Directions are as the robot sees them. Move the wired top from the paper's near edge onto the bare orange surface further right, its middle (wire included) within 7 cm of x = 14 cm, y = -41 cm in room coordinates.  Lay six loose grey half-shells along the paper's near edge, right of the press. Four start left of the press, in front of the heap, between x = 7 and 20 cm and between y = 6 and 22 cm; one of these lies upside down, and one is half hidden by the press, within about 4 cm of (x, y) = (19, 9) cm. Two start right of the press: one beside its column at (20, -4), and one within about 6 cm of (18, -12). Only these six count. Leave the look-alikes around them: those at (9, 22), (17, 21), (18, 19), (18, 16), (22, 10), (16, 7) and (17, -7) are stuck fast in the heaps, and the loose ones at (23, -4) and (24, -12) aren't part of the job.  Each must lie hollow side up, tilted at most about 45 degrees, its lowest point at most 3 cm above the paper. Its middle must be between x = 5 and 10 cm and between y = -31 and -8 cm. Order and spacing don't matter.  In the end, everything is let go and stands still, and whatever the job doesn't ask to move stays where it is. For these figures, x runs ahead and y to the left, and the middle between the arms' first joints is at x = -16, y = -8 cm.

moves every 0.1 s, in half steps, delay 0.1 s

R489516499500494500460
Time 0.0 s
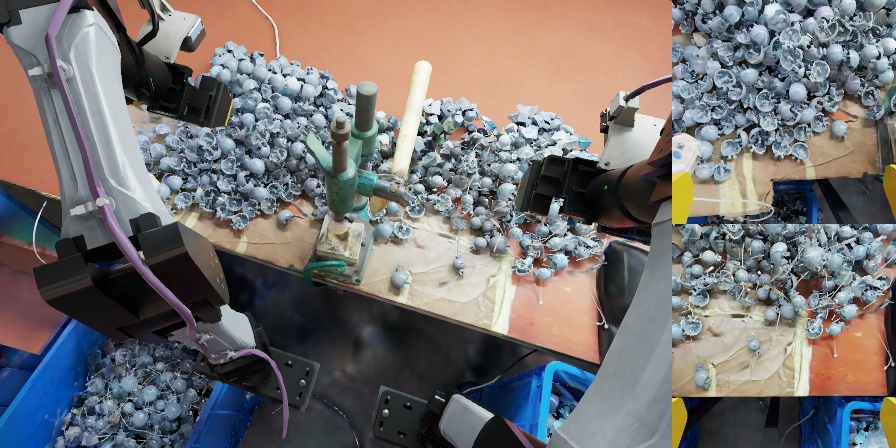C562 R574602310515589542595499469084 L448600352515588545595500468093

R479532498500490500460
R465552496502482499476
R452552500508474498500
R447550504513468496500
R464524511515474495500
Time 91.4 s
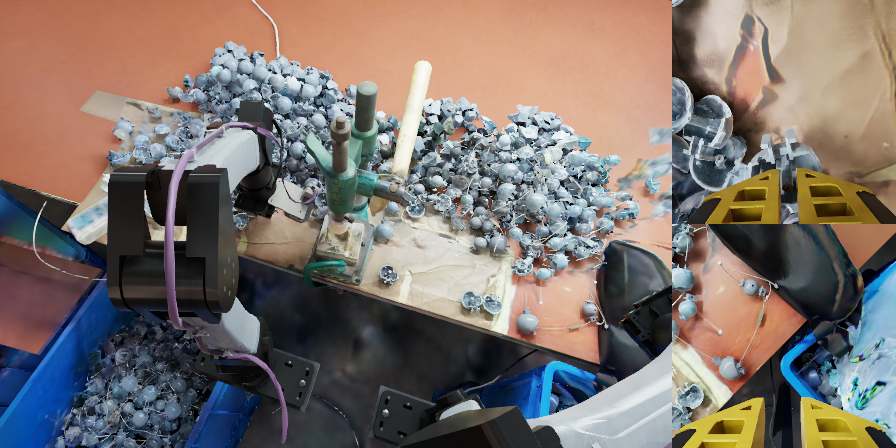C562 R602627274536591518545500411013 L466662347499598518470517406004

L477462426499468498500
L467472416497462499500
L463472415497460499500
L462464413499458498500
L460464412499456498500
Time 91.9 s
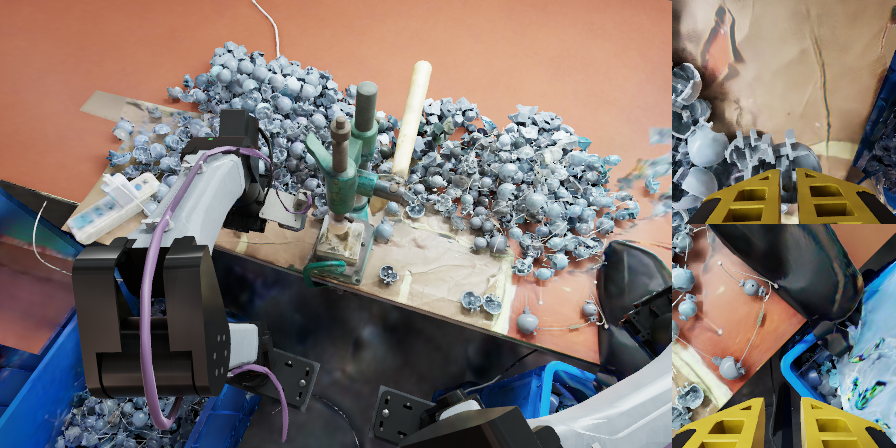C562 R602627274536591518545500411013 L462655334498598521488520403004

L462470413497458499500
L473474406497458497500
L480478402496458495500
L487486420494466495500
L508494424493468492500
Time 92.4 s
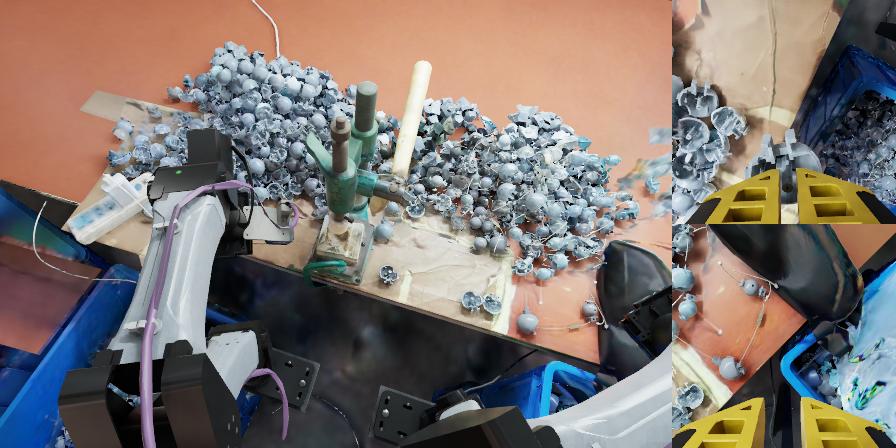C562 R602627274536591518545500411013 L457649320496597523511523403004

L529504426492470488500
L552514427493472483500
L572518435494478481500
L568520449495480483500
L568524458496480480500
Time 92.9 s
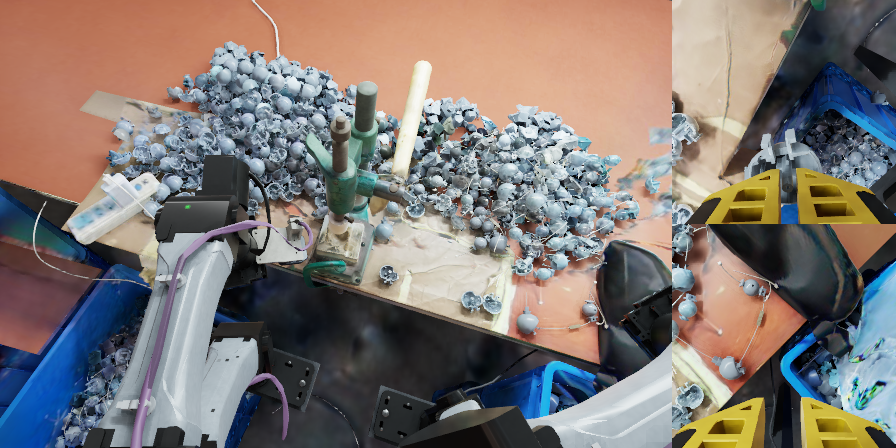C562 R602627274536591518545500411013 L467652310501598519520519404004

L571524465498478482500
L578526469498480480500
L555516483501480483500
L556514493503476484500
L568514497507474483500
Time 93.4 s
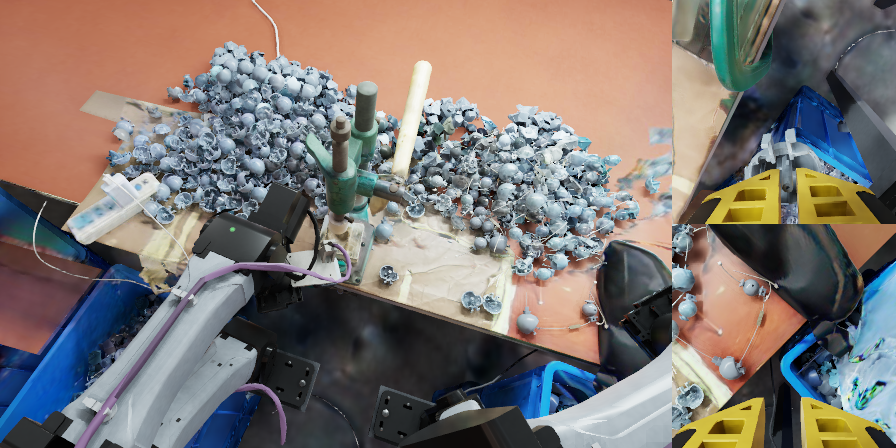C562 R602627274536591518545500411013 L479657302507599514526512404004

L587518496507478483500
L587514504508472487500
L589510516508466491500
L589508522511462494500
L594496533515460495500
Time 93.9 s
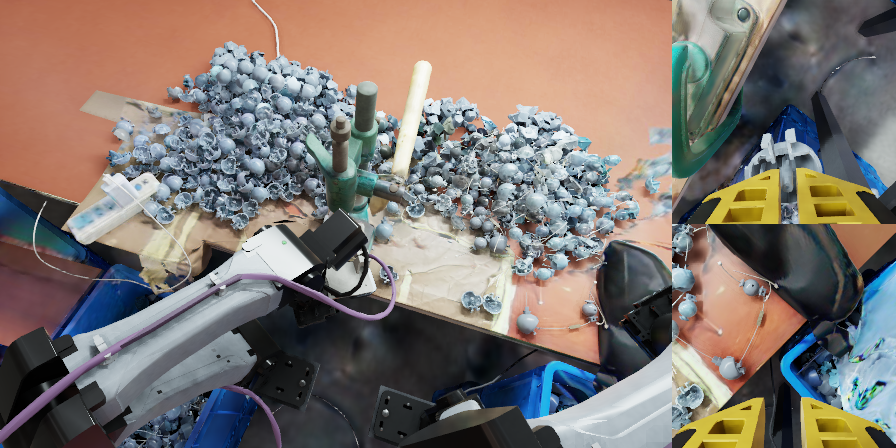C562 R602627274536591518545500411013 L495663297508599511529508405004

L604480545520458496500
L612472549522458495500
L610470549521458500500
L602474545518458505500
L597474543515458508500
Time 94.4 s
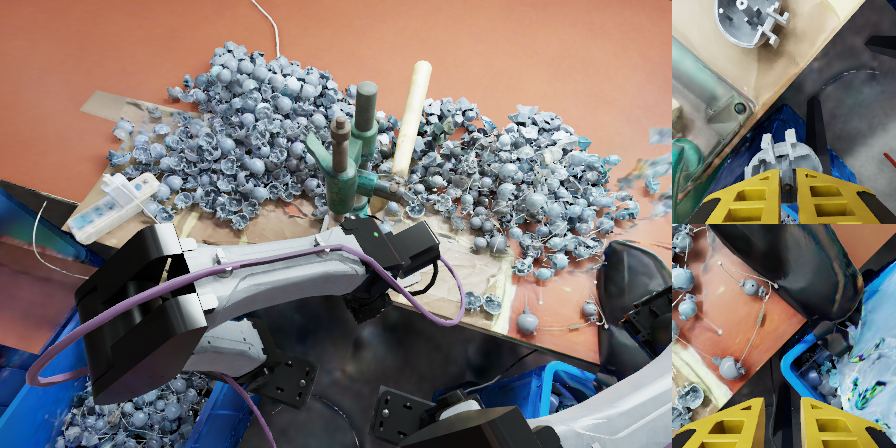C562 R602627274536591518545500411013 L515663302498599515545514412004

L565478534514468506500
L553478527512470511500
L543480522509470516500
L550480524510472518500
L542482520509476516500
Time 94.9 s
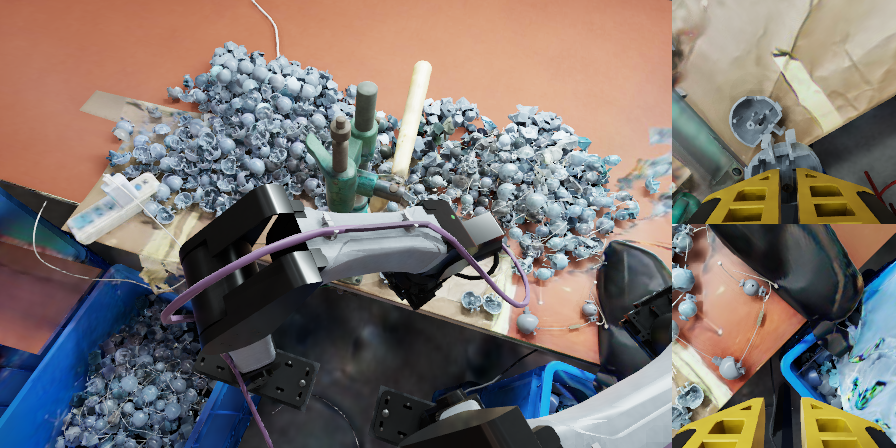C562 R602627274536591518545500411013 L531662307491598517558519421004

L517482514509482514500
L504492511509484514500
L497502511509488514500
L502506512508490512500
L502504512507492510500
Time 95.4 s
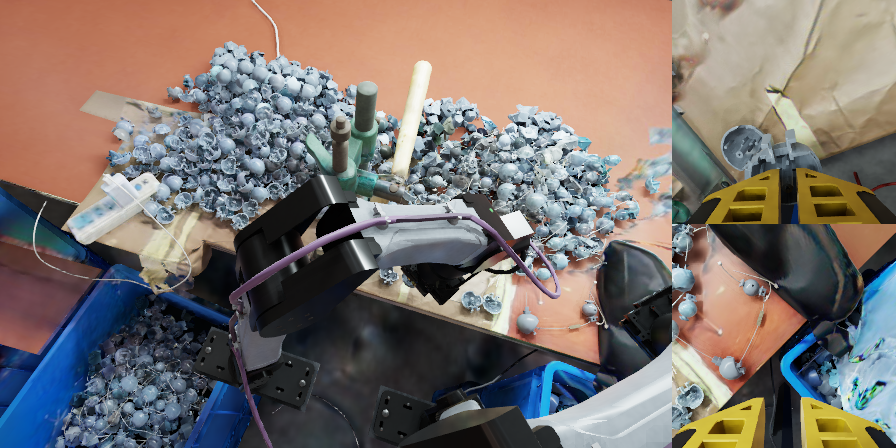C562 R602627274536591518545500411013 L535664308484597516563522426004

L500500513508494506500
L497500511508496506500
L495504512508498506500
L495510512508498506500
L495506512508498504500
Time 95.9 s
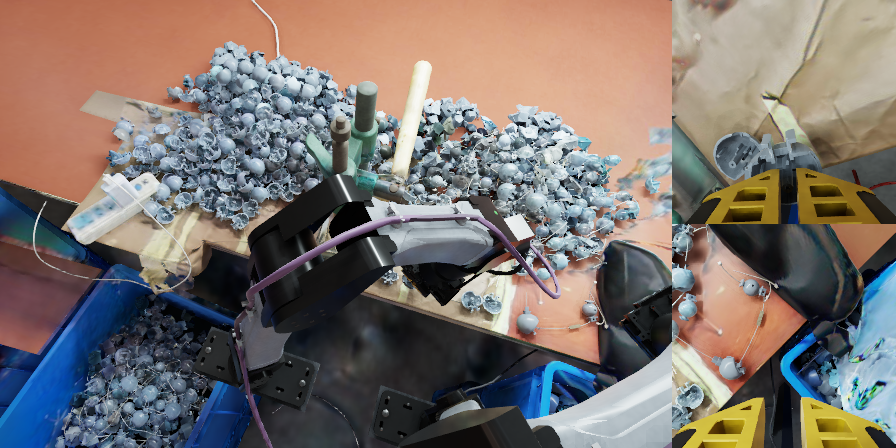C562 R602627274536591518545500411013 L536666308482597515564523427004

L495504512509498503500
L495502512509498503500
L495502512509498503500
L493502511508498504500
L493502511508498504500
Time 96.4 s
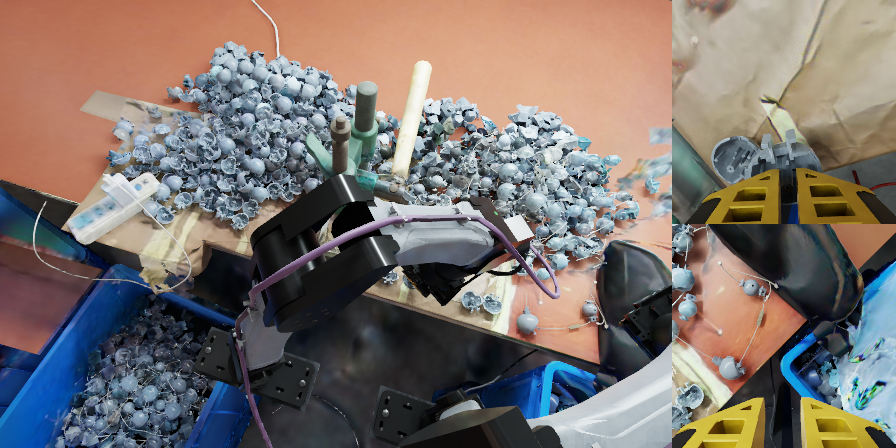C562 R602627274536591518545500411013 L536666308483597516564523427004

L493502511508498504500
L493502511508498504500
L493502511508498504500
L492502509508498504500
L494500508505498503500
L497500505
hold
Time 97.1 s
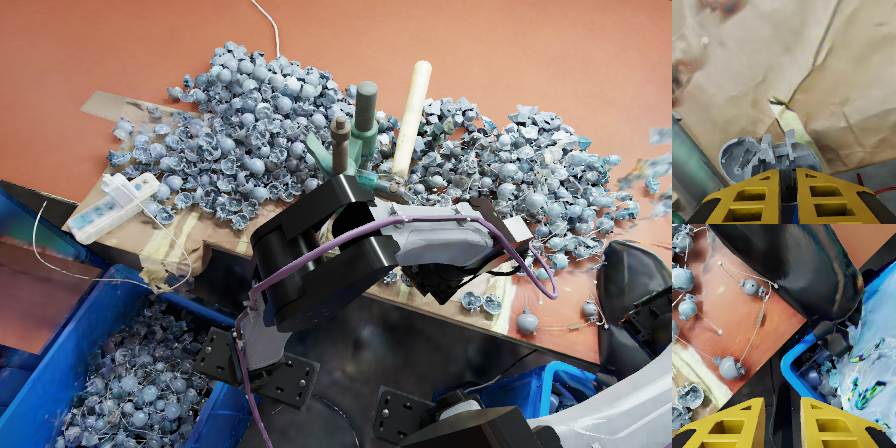C562 R602627274536591518545500411013 L535666309482597518564526428004

hold
L499510503
L499518503
L498524501
L501526502
L503518503502500499514
L503508503502500499513
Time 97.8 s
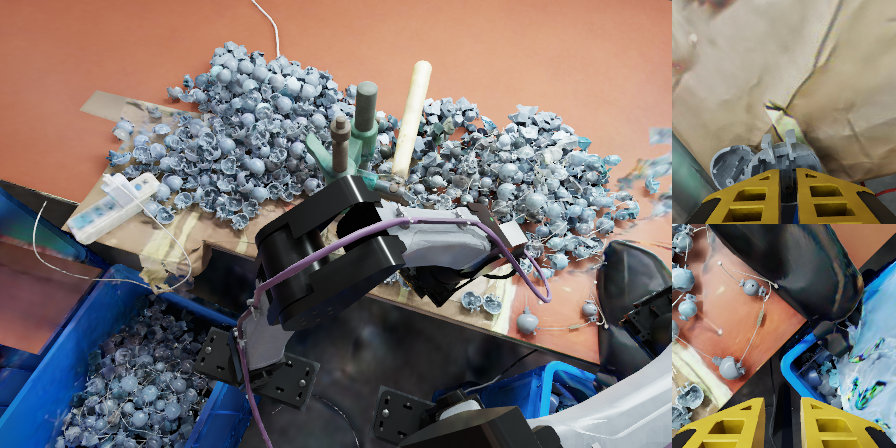C562 R602627274536591518545500411013 L535670309481596518564526428012

L503502503502500499508
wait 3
L502484499
L503466497
L489448487501498496500
L474430477502494493500
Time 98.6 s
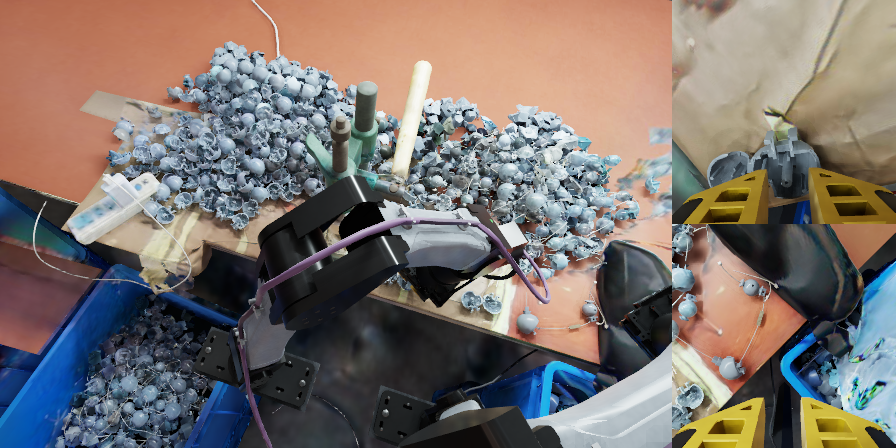C562 R602627274536591518545500411013 L535670310480596518564527428016

L449434464503492489500
L425446454502488485500
L412466452500488485500
L419478454501486483500
L429480455502486479500
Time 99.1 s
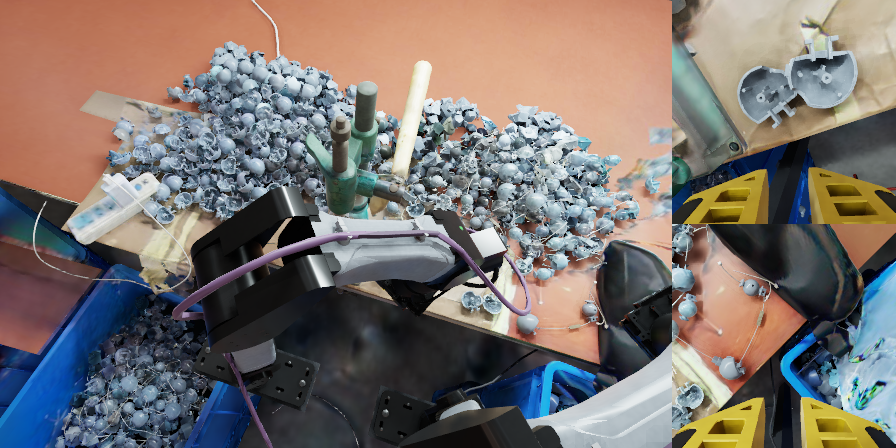C562 R602627274536591518545500411013 L518663302484597520571526434016

L438482457502486474500
L437482465503484476500
L433484473502484479500
L436486478502486480500
L429488489502486487500
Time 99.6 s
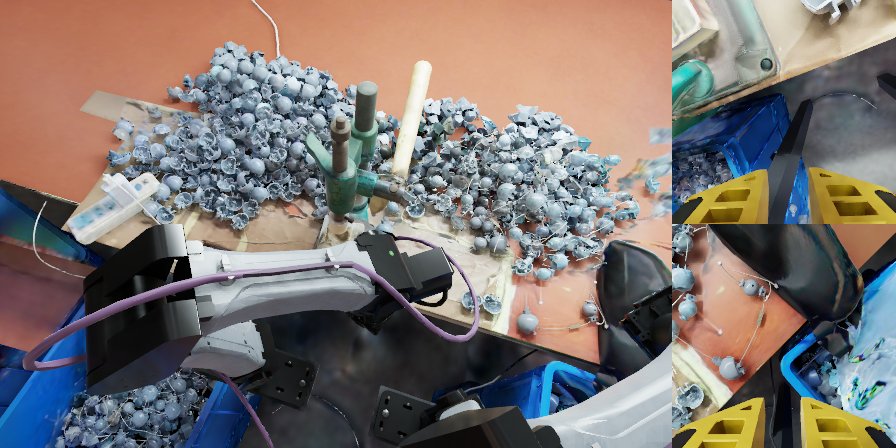C562 R602627274536591518545500411013 L505661297492597523578520440016

L419488496504484492500
L415490502503484497500
L409490512505484503500
L406490521508488506500
L406490527509490510500
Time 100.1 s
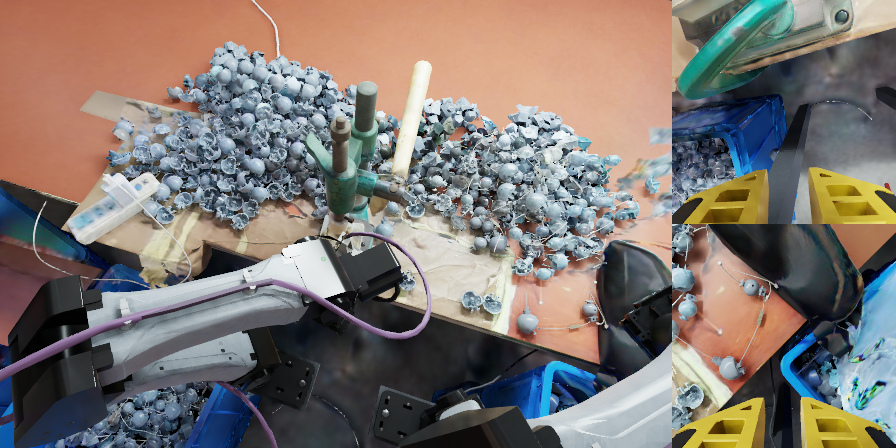C562 R602627274536591518545500411013 L491660299494596526586518453016

L408492535509496510500
L415492542509500510500
L423492543507504508500
L439492553508510506500
L451492566509514503500
